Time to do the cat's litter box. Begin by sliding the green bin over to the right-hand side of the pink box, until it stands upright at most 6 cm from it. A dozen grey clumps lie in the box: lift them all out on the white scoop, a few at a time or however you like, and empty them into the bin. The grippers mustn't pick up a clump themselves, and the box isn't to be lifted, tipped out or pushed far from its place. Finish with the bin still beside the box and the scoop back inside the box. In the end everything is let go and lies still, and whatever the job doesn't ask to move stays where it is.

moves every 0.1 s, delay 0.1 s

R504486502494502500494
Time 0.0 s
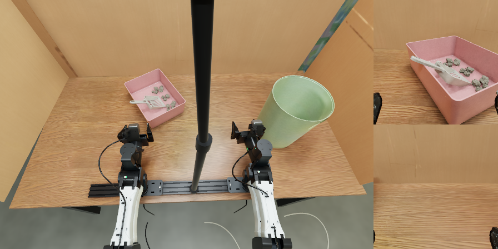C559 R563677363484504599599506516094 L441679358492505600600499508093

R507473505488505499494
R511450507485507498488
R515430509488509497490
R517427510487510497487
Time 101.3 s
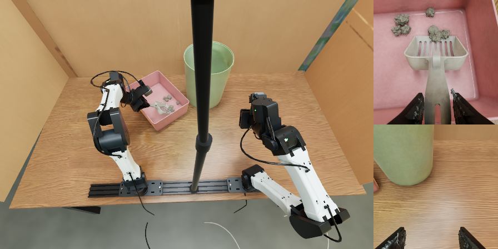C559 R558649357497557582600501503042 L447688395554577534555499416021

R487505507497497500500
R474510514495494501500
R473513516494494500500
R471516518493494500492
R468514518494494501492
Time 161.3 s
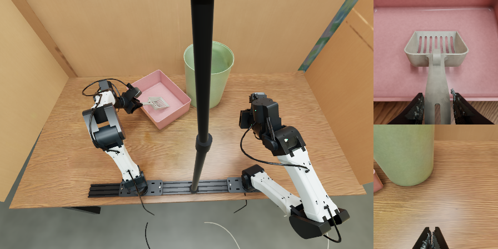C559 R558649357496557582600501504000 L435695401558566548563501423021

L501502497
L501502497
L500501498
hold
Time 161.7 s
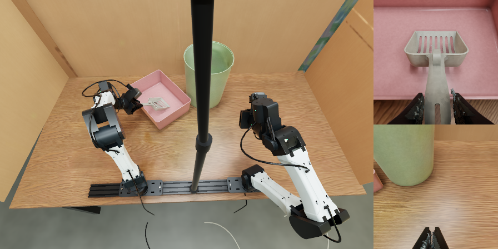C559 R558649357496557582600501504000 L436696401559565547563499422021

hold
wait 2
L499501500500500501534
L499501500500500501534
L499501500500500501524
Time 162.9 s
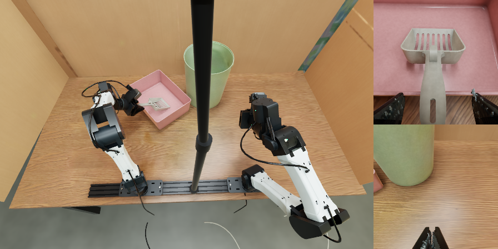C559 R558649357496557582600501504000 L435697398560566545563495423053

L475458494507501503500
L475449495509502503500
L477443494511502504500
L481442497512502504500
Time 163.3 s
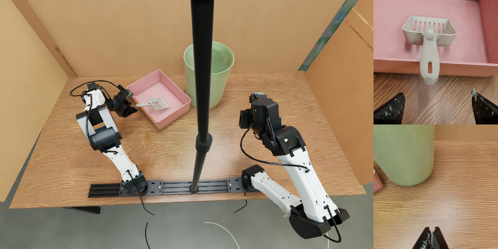C559 R558649357496557582600501504000 L428690392561568542564489424053

L485444498512503504500
L492454502512503504500
L496467505511502504500
L500476504509502503500
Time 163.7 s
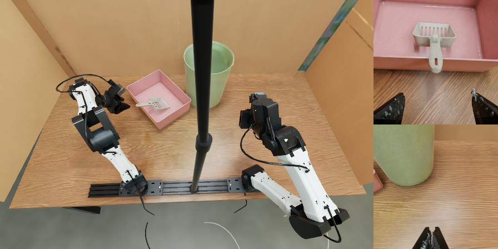C559 R558649357496557582600501504000 L422680390560567544564493423053

L501478503508501502500
L501478503507501502500
L501478503507500502500
L501480503507500502500
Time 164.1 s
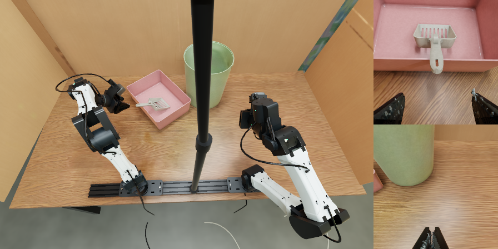C559 R558649357496557582600501504000 L422679390560567544563495422053

L501485502505500501500
L501493501
L500499501
hold
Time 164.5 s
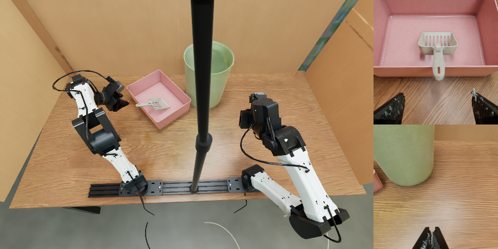C559 R558649357496557582600501504000 L423674391559565548563500422053

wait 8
R500500500500500500540
R500500500500500500540
R500500500499500500536
R500500500500500500513
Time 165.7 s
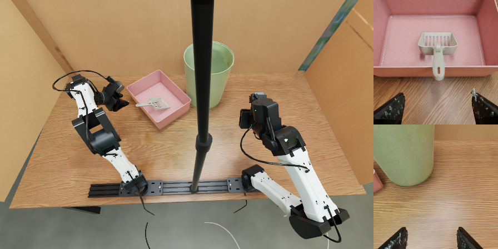C559 R558649357496557582600501504042 L423674391559565548563500422053

R499499500500500500506
R500499499
R500499500
hold
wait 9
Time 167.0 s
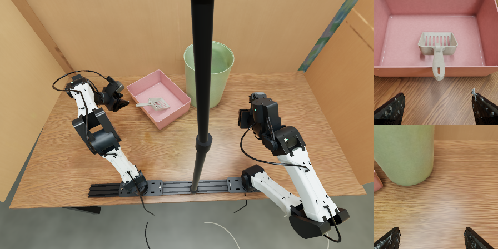C559 R558649357496557582600501504051 L423674391559565548563500422053

hold
hold
hold
hold
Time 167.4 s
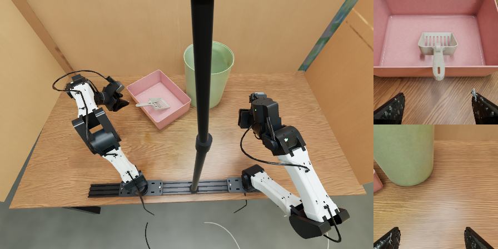C559 R558649357496557582600501504051 L423674391559565548563500422053

hold
hold
hold
hold
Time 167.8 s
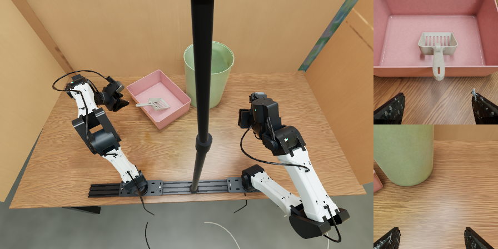C559 R558649357497557582600501503051 L423674391559565548563500422053

done
